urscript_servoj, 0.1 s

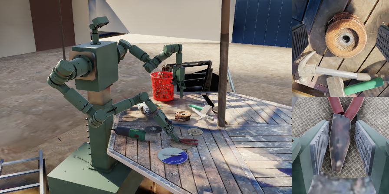R joints 139 -97 26 68 10 -73 -125, 607 -121 24, 60 10 -79, 16 -99 0, 30. L joints -155 -105 131 -60 -34 117 85, 534 191 203, 1 1 -100, -72 69 0, 74. Camera 937 -1618 861, -32 88 -34, 94 34 0
servoj([2.4205, -1.6843, 0.4452, 1.1796, 0.1786, -1.2821, -2.1864]) # right
rq_move(165) # right
servoj([-2.6997, -1.8361, 2.2847, -1.0444, -0.5864, 2.0373, 1.4827]) # left
rq_move(34) # left

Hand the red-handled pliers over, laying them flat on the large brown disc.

servoj([2.4200, -1.6873, 0.4443, 1.1772, 0.1741, -1.2862, -2.1775]) # right
rq_move(115) # right
rq_move(30) # left
